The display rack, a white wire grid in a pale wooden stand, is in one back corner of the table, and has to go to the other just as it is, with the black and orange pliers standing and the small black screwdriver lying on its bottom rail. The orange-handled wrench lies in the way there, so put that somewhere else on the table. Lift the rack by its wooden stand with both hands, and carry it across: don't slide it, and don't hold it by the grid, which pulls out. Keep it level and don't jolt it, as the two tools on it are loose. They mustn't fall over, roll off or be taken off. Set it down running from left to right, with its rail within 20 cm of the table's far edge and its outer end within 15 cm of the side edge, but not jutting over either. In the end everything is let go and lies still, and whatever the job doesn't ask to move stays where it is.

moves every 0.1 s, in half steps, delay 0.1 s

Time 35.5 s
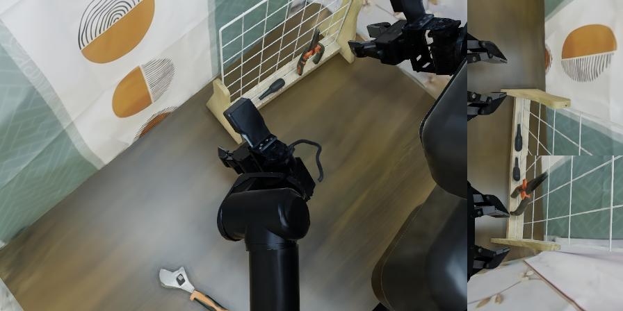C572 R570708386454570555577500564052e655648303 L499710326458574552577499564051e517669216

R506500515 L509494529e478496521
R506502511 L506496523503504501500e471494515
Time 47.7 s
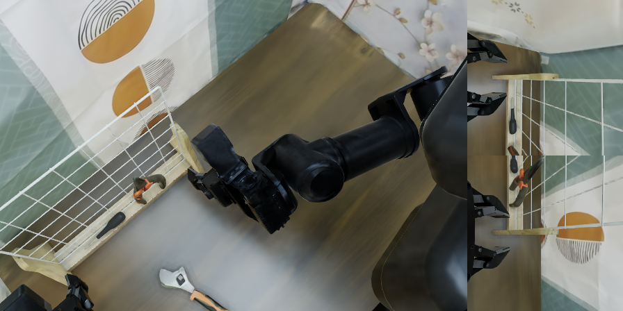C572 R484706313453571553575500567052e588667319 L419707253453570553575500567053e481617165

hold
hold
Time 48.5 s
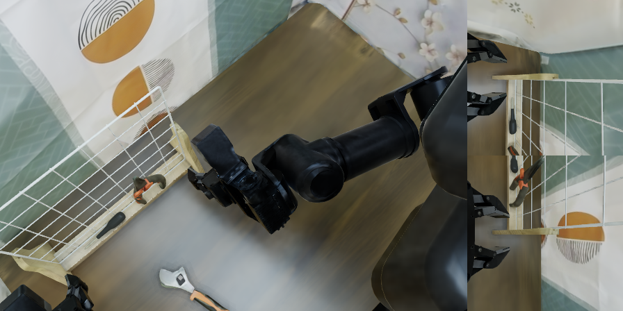C572 R484706313453571553575500567052e588667319 L419707253453570553575500567053e481617165

done
